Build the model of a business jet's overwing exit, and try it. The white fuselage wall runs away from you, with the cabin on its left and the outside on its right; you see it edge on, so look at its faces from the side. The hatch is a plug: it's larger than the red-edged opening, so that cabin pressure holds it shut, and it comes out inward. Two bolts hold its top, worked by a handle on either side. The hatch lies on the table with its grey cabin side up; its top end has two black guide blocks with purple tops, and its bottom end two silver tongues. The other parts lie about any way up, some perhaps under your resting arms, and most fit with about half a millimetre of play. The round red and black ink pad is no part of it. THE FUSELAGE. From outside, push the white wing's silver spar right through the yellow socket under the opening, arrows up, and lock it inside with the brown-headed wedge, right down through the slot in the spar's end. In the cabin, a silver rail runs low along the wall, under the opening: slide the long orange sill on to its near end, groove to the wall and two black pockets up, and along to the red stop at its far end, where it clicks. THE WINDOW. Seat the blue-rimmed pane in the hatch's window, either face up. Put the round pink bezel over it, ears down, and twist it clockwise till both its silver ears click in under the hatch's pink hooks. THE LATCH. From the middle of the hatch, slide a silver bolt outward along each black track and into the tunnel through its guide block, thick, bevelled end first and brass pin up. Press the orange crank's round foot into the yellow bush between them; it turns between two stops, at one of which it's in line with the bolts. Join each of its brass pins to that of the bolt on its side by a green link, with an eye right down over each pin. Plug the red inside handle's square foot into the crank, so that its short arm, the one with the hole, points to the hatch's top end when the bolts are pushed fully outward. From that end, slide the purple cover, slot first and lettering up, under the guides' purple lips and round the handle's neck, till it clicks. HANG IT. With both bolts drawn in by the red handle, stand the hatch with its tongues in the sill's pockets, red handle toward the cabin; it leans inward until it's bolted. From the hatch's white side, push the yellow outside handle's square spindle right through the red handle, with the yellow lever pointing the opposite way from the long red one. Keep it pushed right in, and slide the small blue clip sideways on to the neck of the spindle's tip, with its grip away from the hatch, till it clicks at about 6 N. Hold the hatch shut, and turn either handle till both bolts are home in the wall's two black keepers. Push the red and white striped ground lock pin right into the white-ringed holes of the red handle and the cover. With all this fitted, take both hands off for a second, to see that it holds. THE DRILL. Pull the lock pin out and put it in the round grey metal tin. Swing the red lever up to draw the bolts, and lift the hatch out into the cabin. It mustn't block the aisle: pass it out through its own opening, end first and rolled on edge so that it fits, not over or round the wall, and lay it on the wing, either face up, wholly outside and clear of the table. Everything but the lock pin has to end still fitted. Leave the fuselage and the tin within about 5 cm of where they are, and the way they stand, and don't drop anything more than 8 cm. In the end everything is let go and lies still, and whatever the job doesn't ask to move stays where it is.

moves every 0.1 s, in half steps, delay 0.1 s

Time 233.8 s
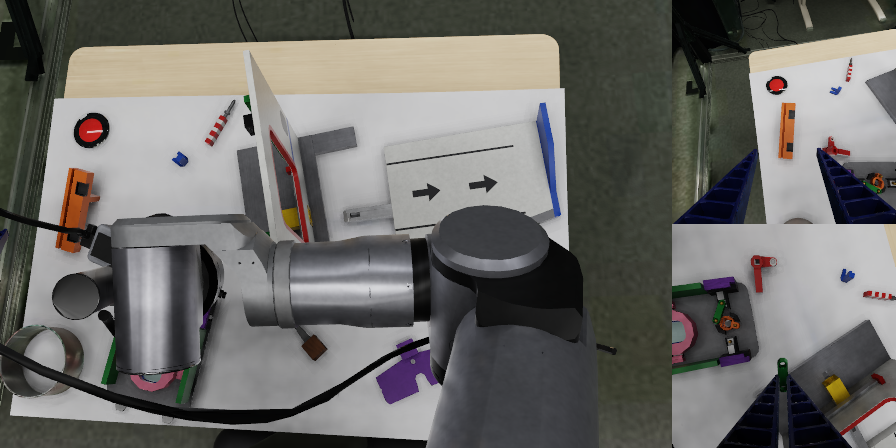C577 R431686278473593523536488592010e510613258 L368665288514571569598501479060e322561223

R515518477494494492492
R515518477494496492492
R515518479494496492492
R515518477494496492492
R517518477496496492492
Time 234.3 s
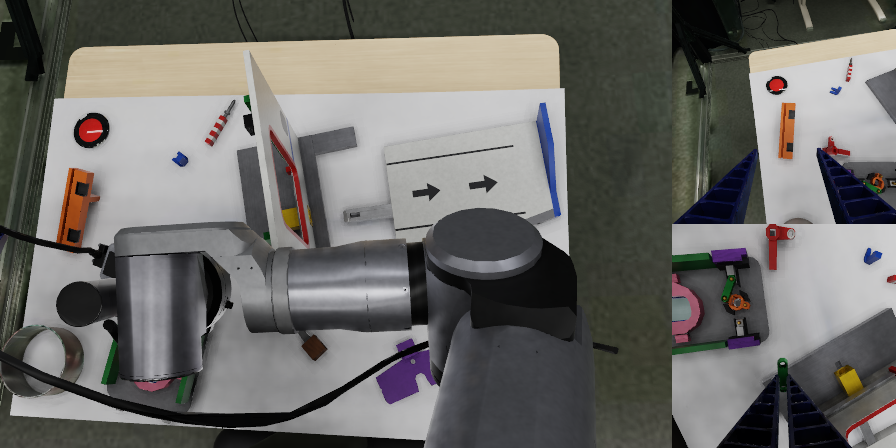C577 R434690273478596517532490594010e510613258 L368665288514571569598501479060e322561223

R515518475496494492492
R515518477494494490492
R515518477494494490492
R515518479496496492492
R515518477496496492492
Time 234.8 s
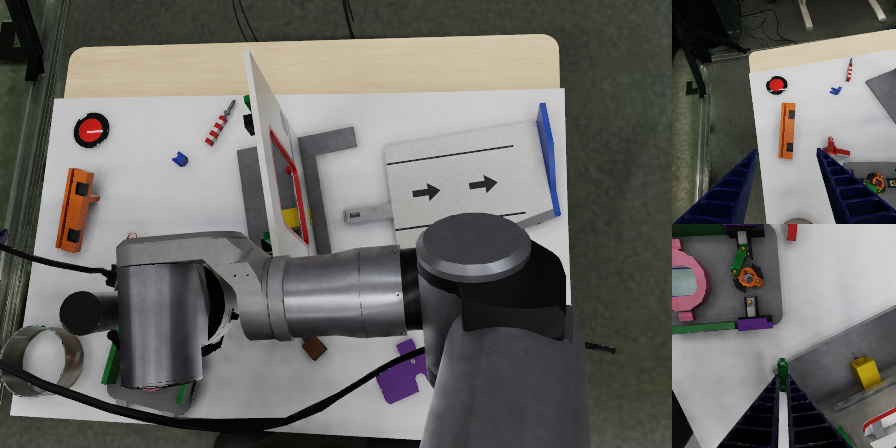C577 R438694267484598512527493596010e508614257 L368665288514571569598501479060e322561223

R517518477494494492492
R517518477494494492492
R515518479494496492492
R515518477494496492492
R515518479496494492492
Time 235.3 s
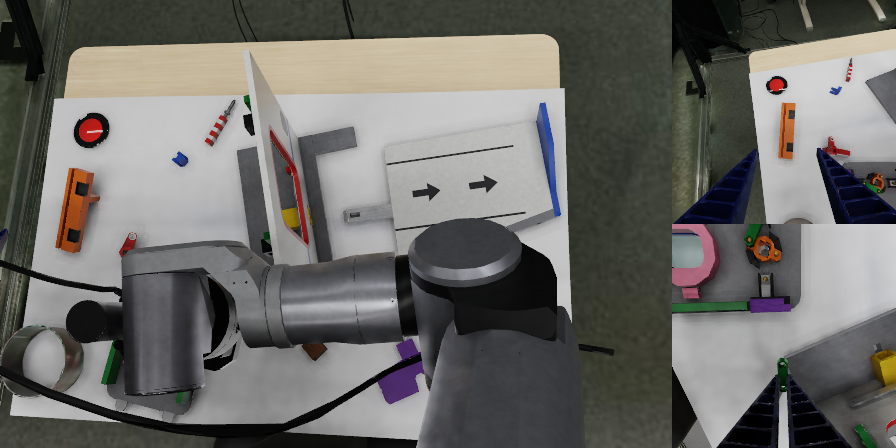C577 R441698262489599507523496597010e507615256 L368665288514571569598501479060e322561223

R515520477495494490492
R515520477494496490492
R515518479494496492492
R515516483496496494492
R511516481496496494492
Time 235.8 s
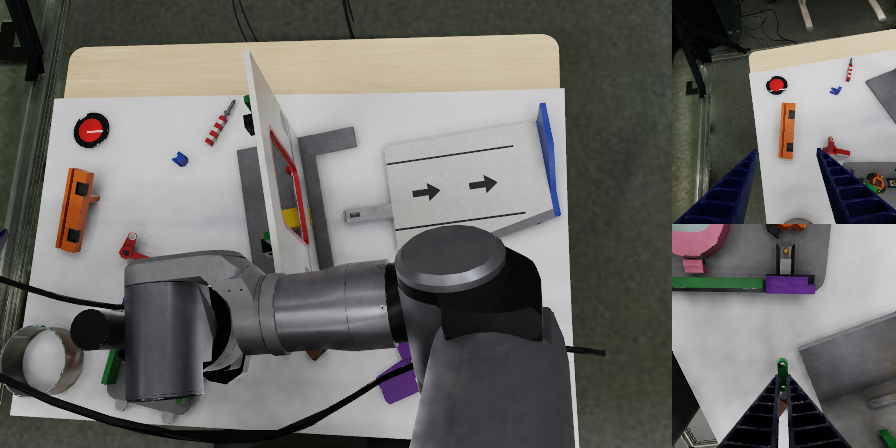C577 R445703257496600503519498598010e506616255 L368665288514571569598501479060e322561223

R509514484496496494492
R509512486496496494492
R508508492
R504510496
R502514498
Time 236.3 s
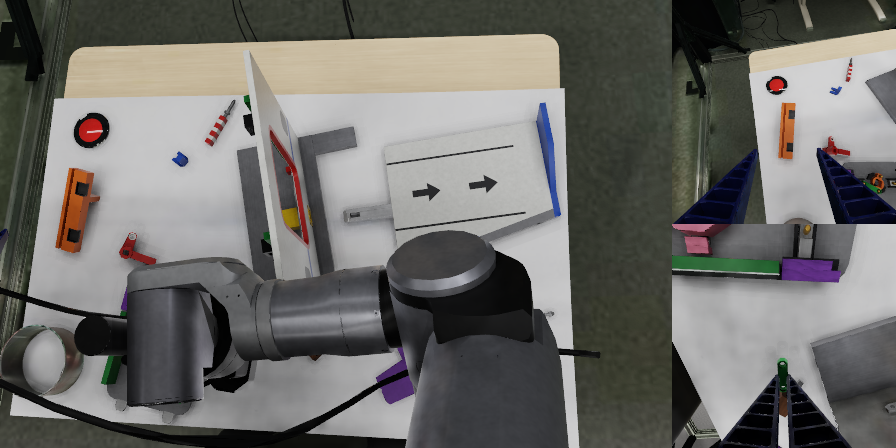C577 R446705254499600500516500599010e504617255 L368665288514571569598501479060e322561223

R502516498
R502514498
R502512498e496496504
R502510498e496496504
R502510500
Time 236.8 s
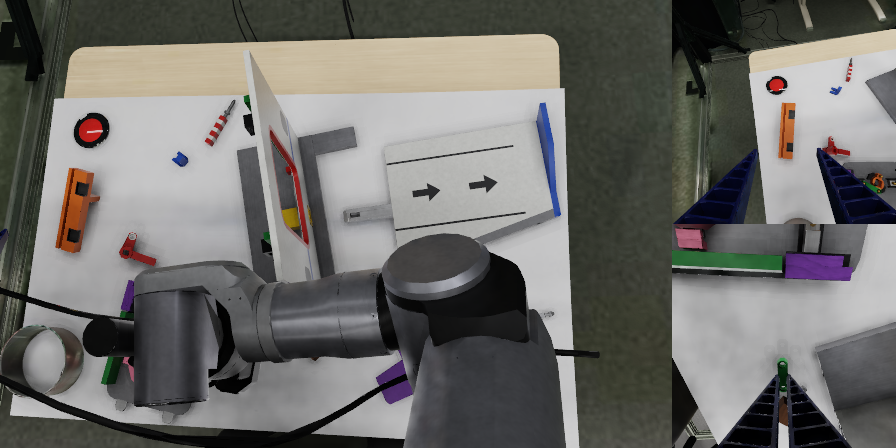C577 R447708253499600500516501599010e504617254 L368665288514571569598501479060e322561223

R502510500
R502510498
R502512498
R500510498
R502510500
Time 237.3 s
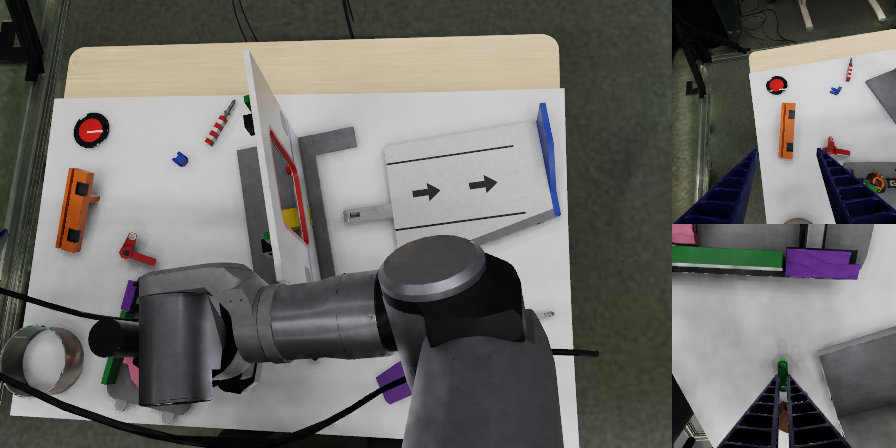C577 R447711253499600500516500599010e503617254 L368665288514571569598501479060e322561223

R500510500
R502512500
R500510500
R502506500
hold
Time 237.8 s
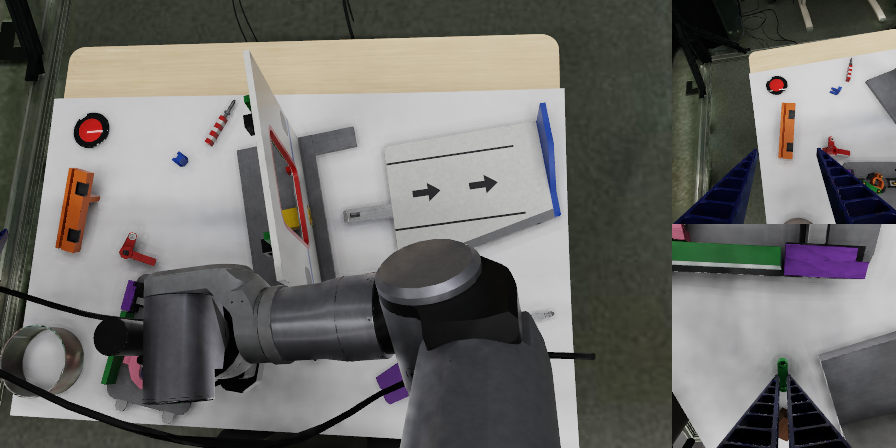C577 R447713254499600500516500599010e503618253 L368665288514571569598501479060e322561223

hold
hold
R502500498500500500514
R502500500500500500512
R500500500500500500509
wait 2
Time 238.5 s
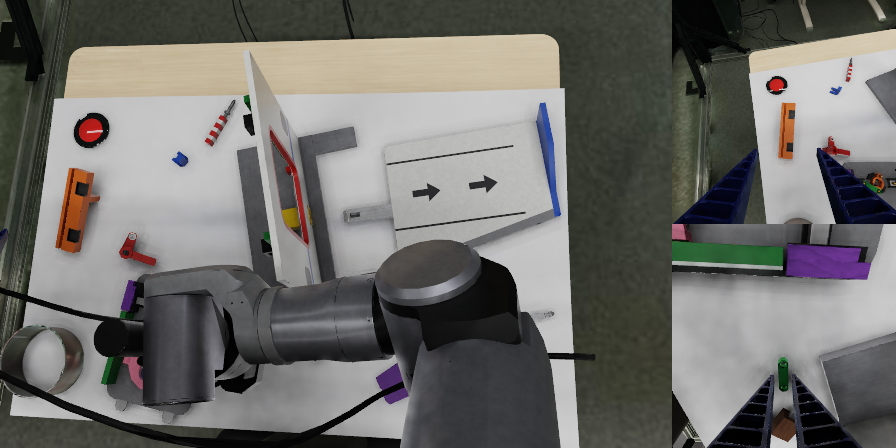C577 R447713253499600500516500599020e503618253 L368665288514571569598501479060e322561223

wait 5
R500476500
R500452500
R468440504499504512500
R440440505497506522500
R412442510496510534500
R396446511496514540500
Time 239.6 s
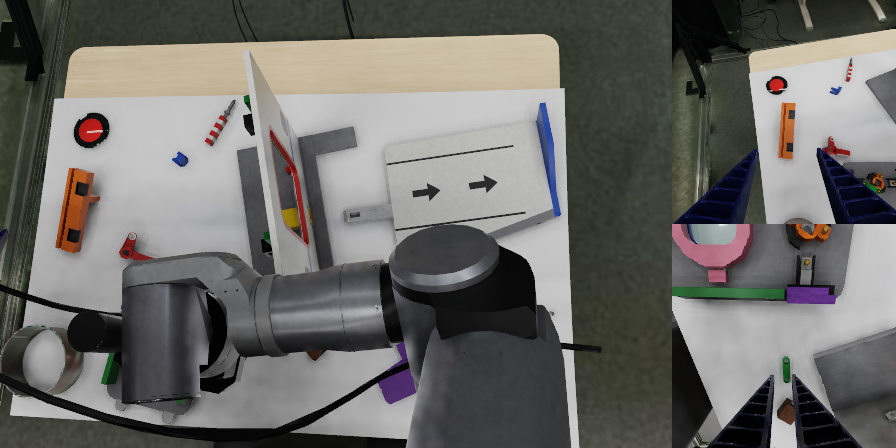C577 R439701254489599498519504598020e505616255 L368665288514571569598501479060e322561223

R397444517496516542505
R399440521498516544505
R414432540500520544505
R427426552500520542500
R437420565504522540500
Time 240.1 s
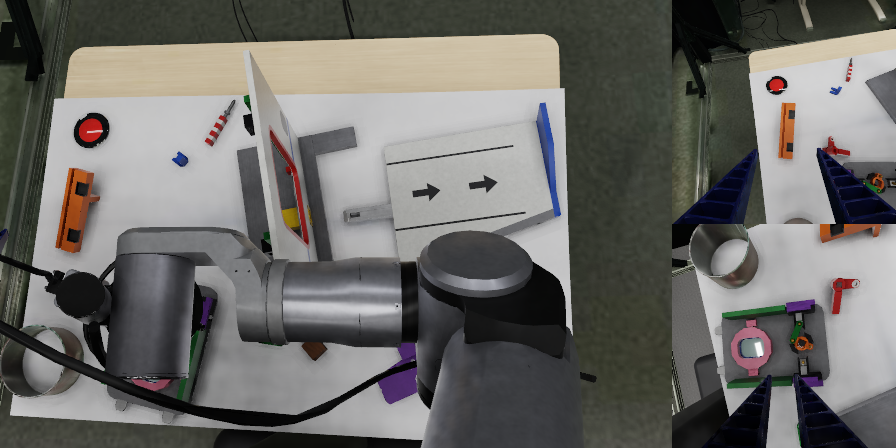C577 R414686261452588501530515594025e509616254 L368665288514571569598501479060e322561223

R441418565506524540500
R462420574508526538500
R480422583508526534500
R497422590510526532505
R503420592510526532505
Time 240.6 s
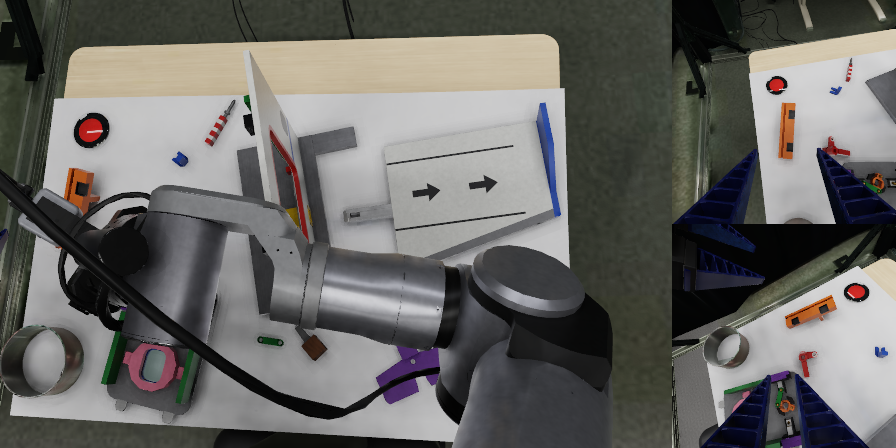C577 R403668278430569517542521588026e514617252 L368665288514571569598501479060e322561223

R519428591511528527505
R531430593513530525500
R548438586513530521500
R560442585513528519500
R566446583513528517500
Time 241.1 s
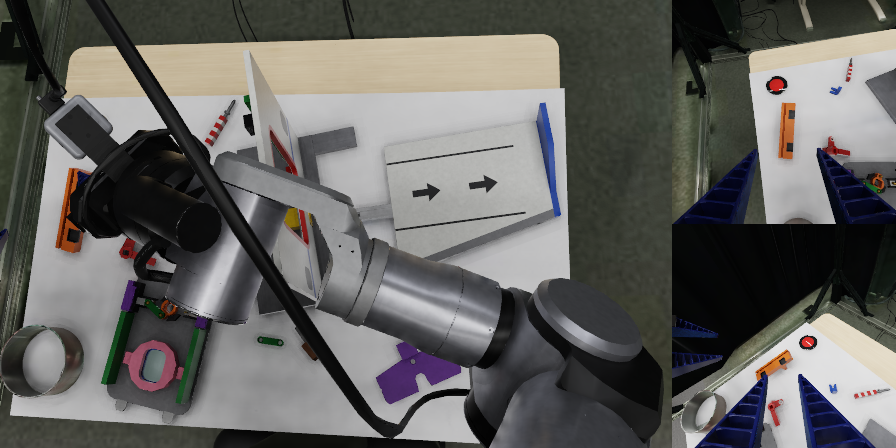C577 R410648303423546545559524577032e522619245 L368665288514571569598501479060e322561223

R568444583515530515500e516516461
R578450572515528513505e516516455
R587454566515528513505
R597462559514530509500
R601464553512528507500
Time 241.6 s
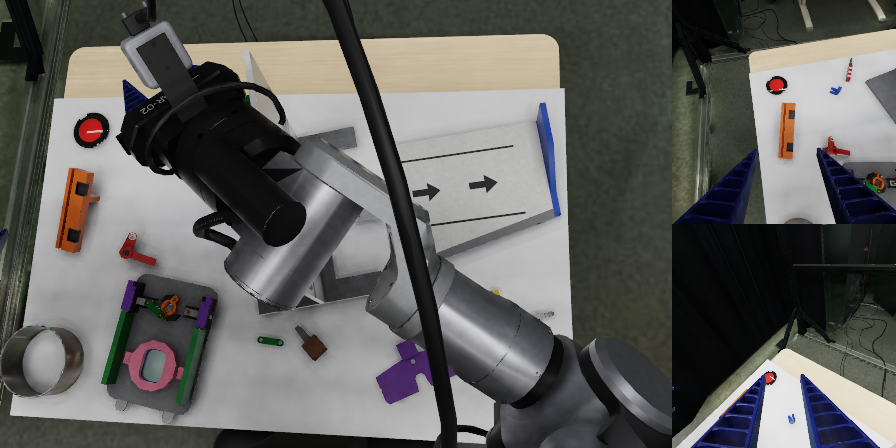C577 R430635323433530568575523563036e528622235 L368665288514571569598501479060e322561223

R603464551512528505500
R605464553514528505500
R606466541514528503500
R612470532514528501500
R613472520514528499505
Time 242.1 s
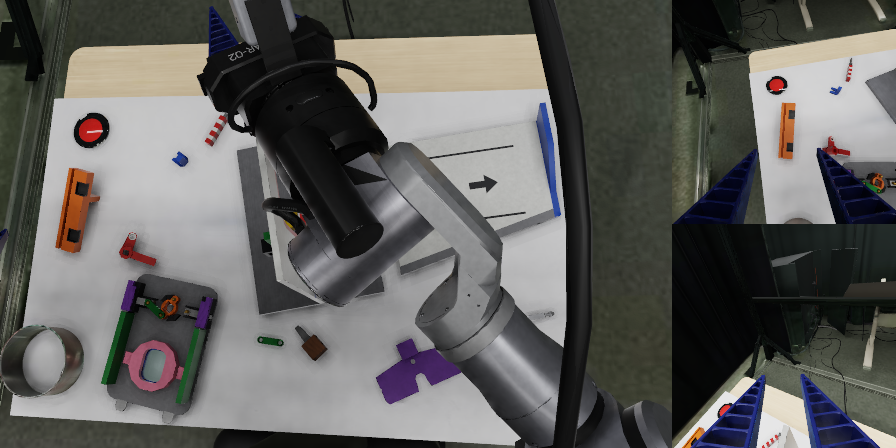C577 R457627335452518586587519545037e532624224 L368665288514571569598501479060e322561223

R617474514514528497505
R617472512512526497505
R617472512512526497500
R614490498508524494500
R609512484502522492500
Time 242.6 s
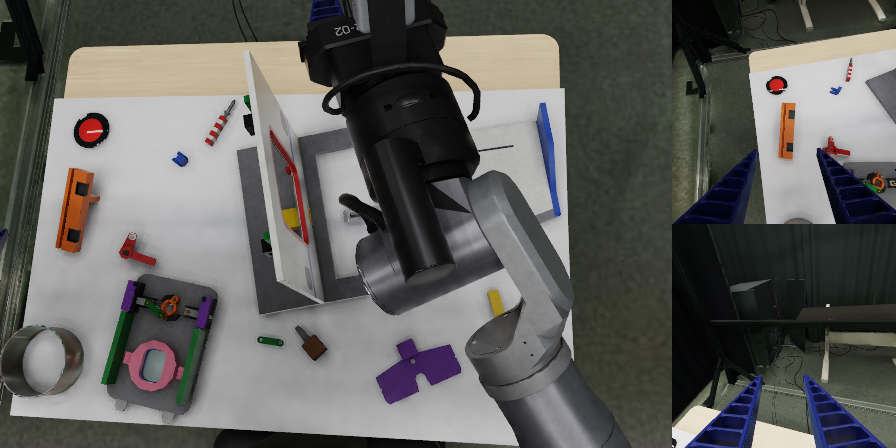C577 R486620339474509596596512525043e534624212 L368665288514571569598501479060e322561223

R590544463490514491500
R571568444482506491500
R559578433478504491506
R556578429478502491506
R552572423478500493506
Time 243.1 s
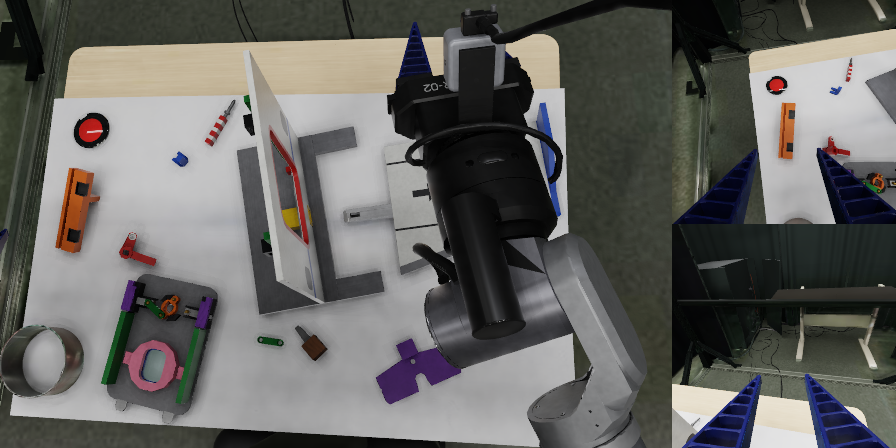C577 R505633329483520597599507516045e540619199 L368665288514571569598501479060e322561223

R552570419478500491500
R548564413476500491500
R545560410476498491500
R541554406476496493505
R537552400476496493505
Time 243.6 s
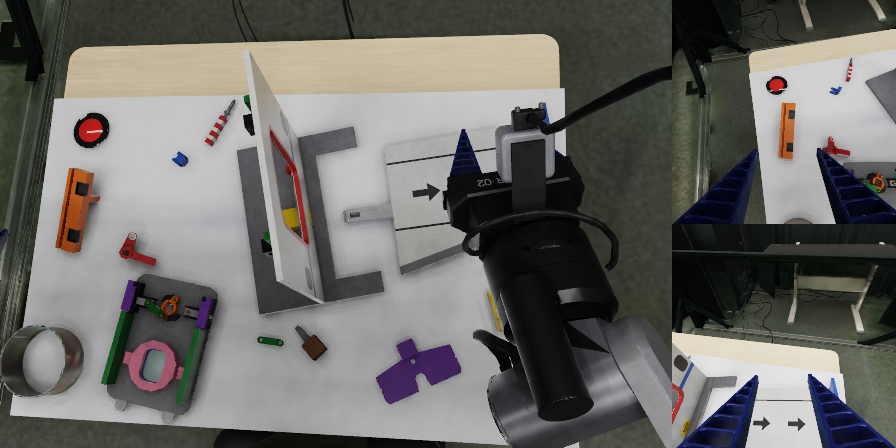C577 R518652305485543589599503516052e550603183 L368665288514571569598501479060e322561223

R533546396476496491505e520422451
R529542392474494491500
R524536391474492493500
R522532389474490495500
R511518433486494497500
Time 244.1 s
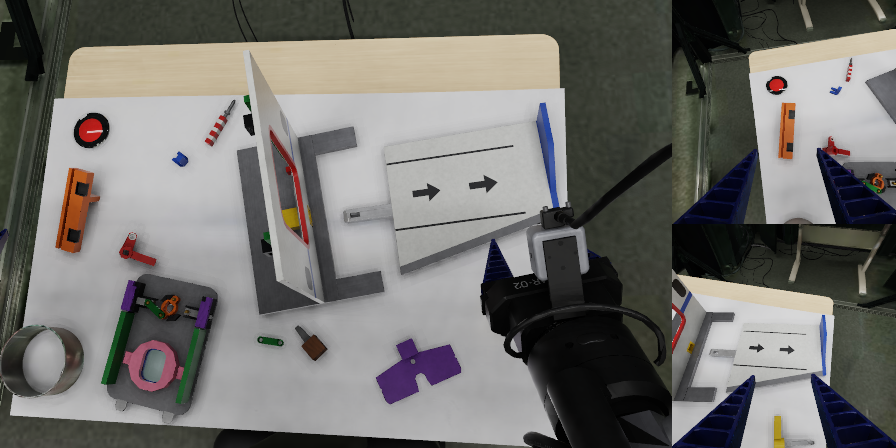C577 R526663281484561578598501520057e556584173 L368665288514571569598501479060e322561223

R503504478
R498496500
hold
hold
hold
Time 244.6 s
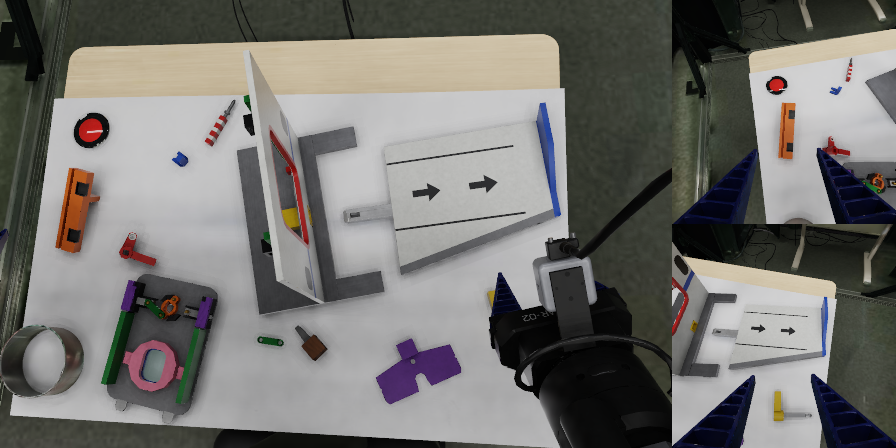C577 R527665273483566573598500522057e557577171 L368665288514571569598501479060e322563223

L533514484488482493500
L566528469477464483500
L596528465475458477500
L588528467475456481500
L590526467475458479495
L588528465475458479495
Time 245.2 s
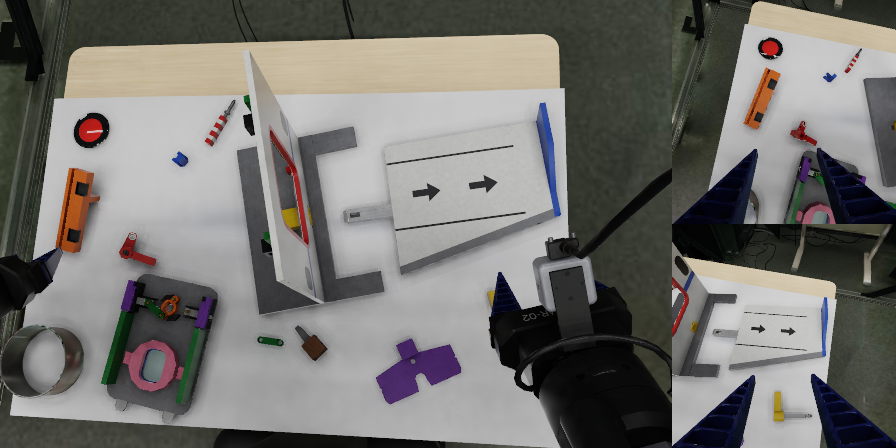C577 R527665273483566573598500522057e557577171 L385673279502583556598487515060e326585225

L585528470475456481495e569626509
L585530470475456481500e580618502
L580530468475454481500
L580532466475454483500
L581532470475456483500
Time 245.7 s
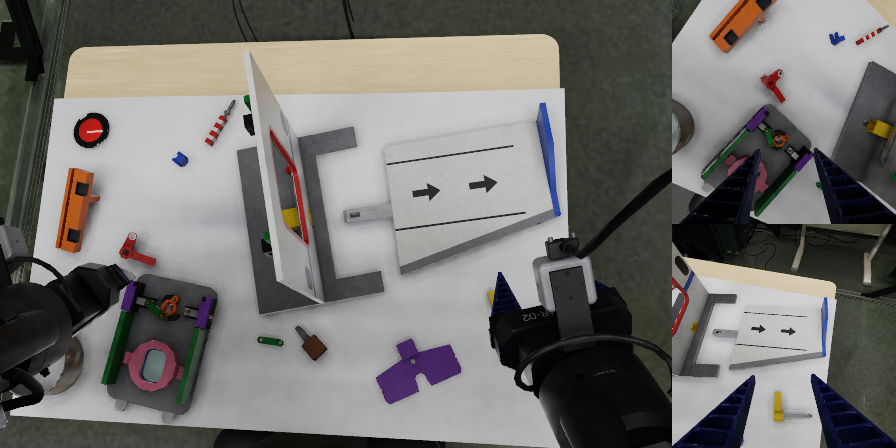C577 R527665273483566573598500522057e557577171 L407681269499594535580480557055e344614227

L580534468473456481500
L578532468473454481494
L578532464473454483494
L578534462473456483495
L578536462473456481500
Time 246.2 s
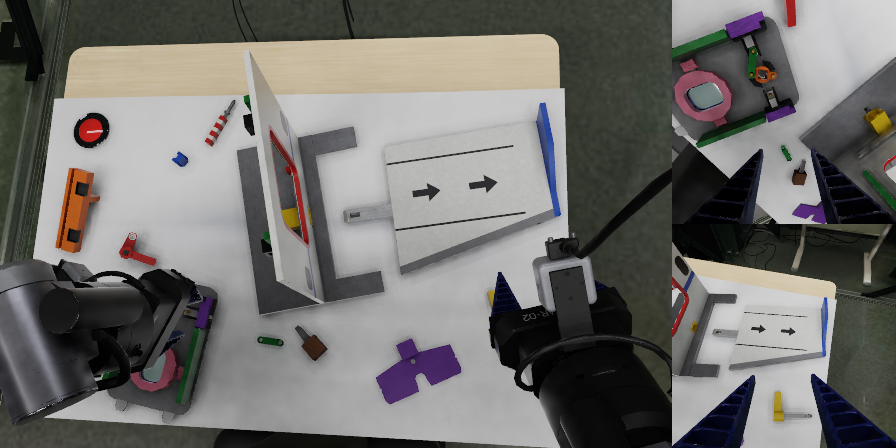C577 R527665273483566573598500522057e557577171 L429688260506599513547486587049e364627225

L580536462473454481500
L580536462471454483500e549516483
L547522478482474491500e524506499
L510508495496494498500
hold
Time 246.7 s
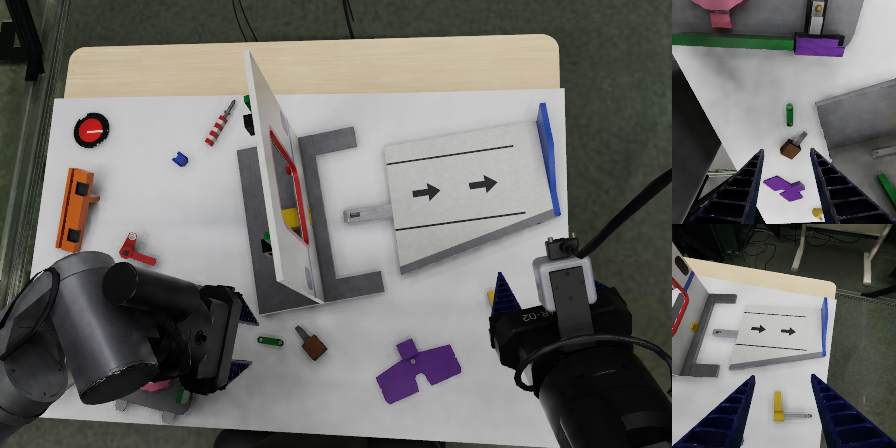C577 R527665273483566573598500522057e557577171 L446695253517598497515501599048e376632221

hold
hold
hold
L500524502500500500486
L502548504500500500486
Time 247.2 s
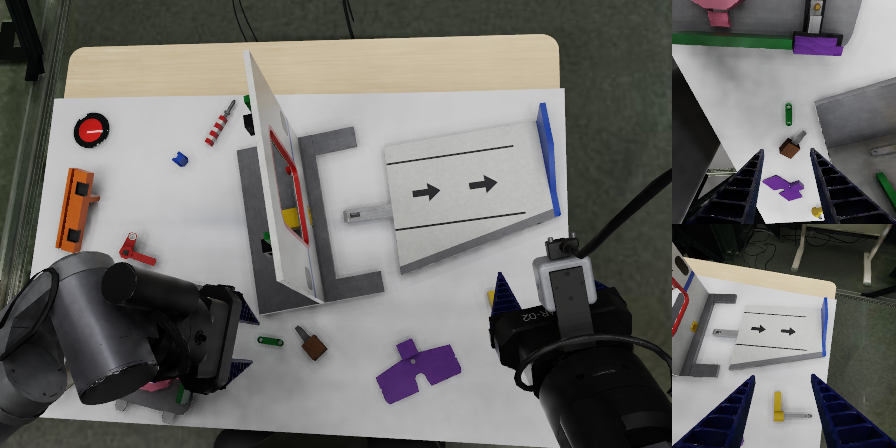C577 R527665273483566573598500522057e557577171 L446696253518598497515500599045e376632221

L498538498500500502492
L502532498500500502488
L506534500500500500488e497498516
L502536500498500502493e497498518
L498522504
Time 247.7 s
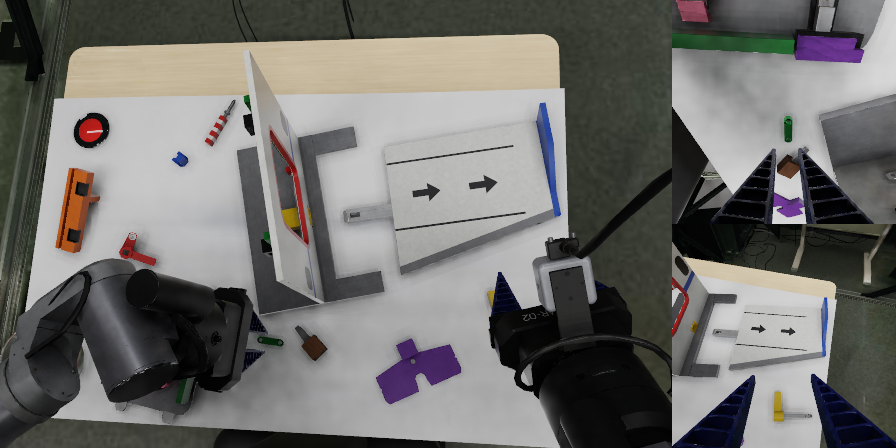C577 R527665273483566573598500522057e557577171 L447705253518598498515500599024e376632221

L504516502
L506516500
L504516500
L504510500e495496514
L504510500e493496516
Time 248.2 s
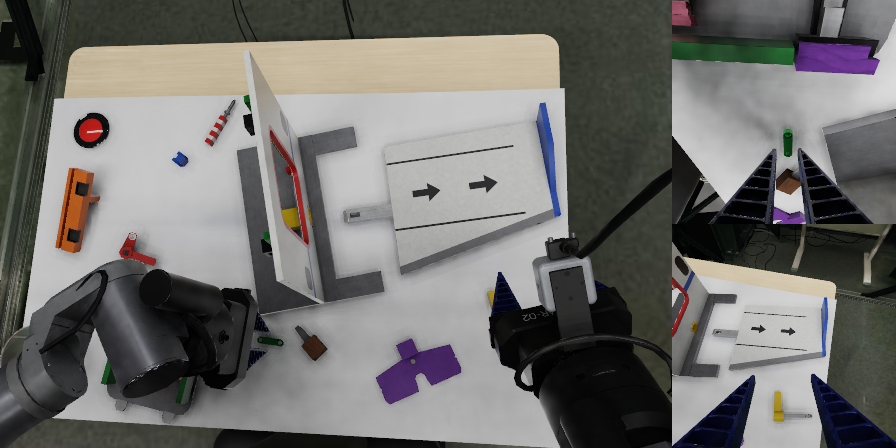C577 R527665273483566573598500522057e557577171 L447710253517599497515500599023e377632222

L500512504
L500516500
L502514500
L504508500
L504502502
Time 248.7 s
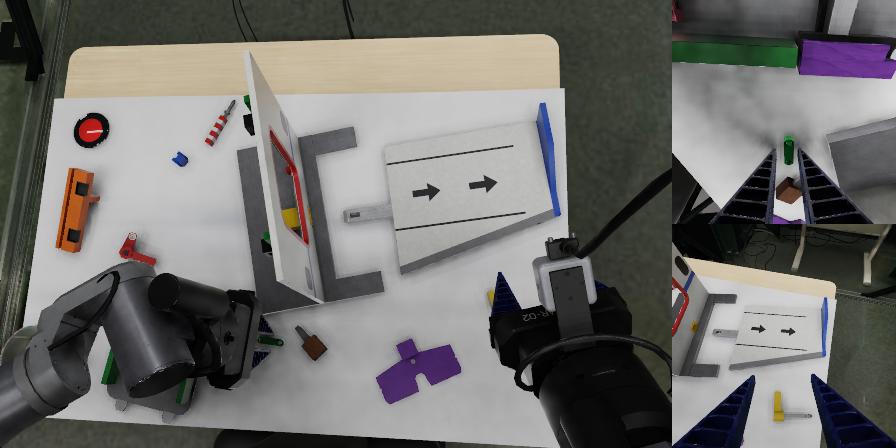C577 R527665273483566573598500522057e557577171 L447713253517599497515500599023e376632224

hold
hold
hold
L500500502502500500477
L500500500502500500477
L500500498500500500489
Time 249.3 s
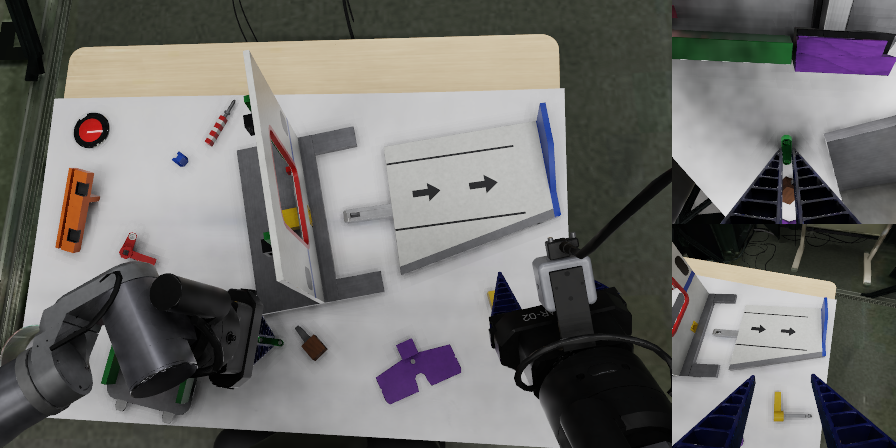C577 R527665273483566573598500522057e557577171 L448713254517599498515500599012e377632224

L500500498498500500492
L500500498498500500492
L498500500500500500492
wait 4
L498470500
L498438500
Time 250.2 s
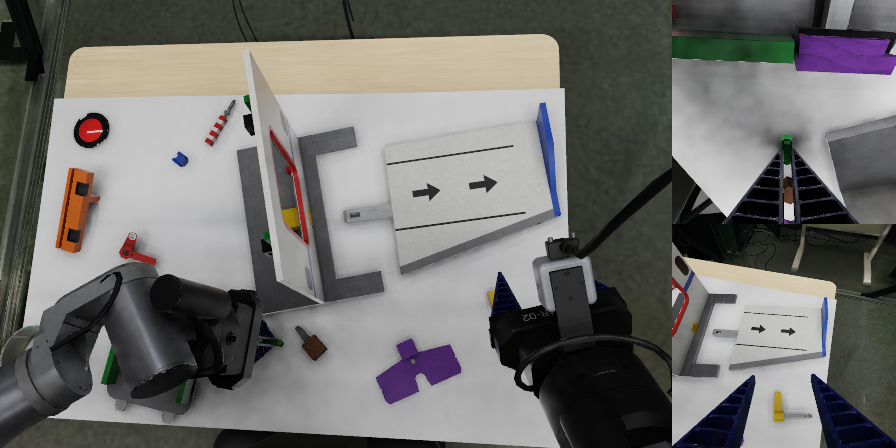C577 R527665273483566573598500522057e557577171 L447712253517599498515500599009e376631224

L498444500504516498492
L492464498508534498492
L486482495510546501492
L490488495512552501492
L486492495512554501492
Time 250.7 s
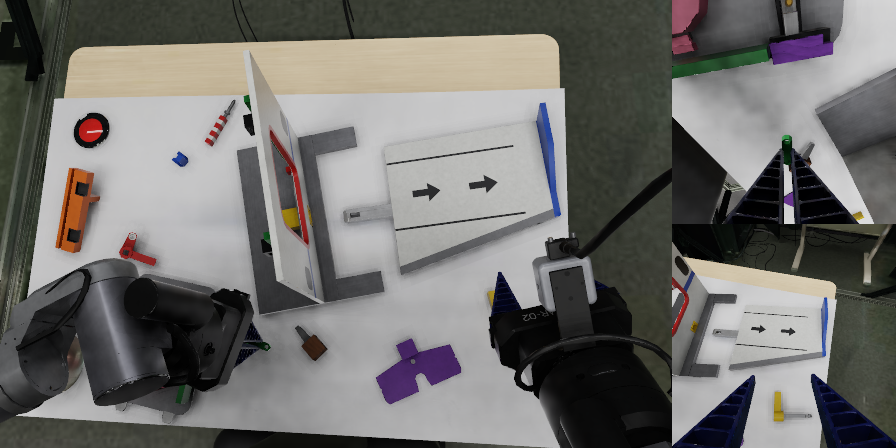C577 R527665273483566573598500522057e557577171 L445702252516599499540494592009e371630228

L486494495512552501492
L486494497512552501492
L486494497512554501492
L484494499512554503492e487488519
L486494497510554503492e491490516
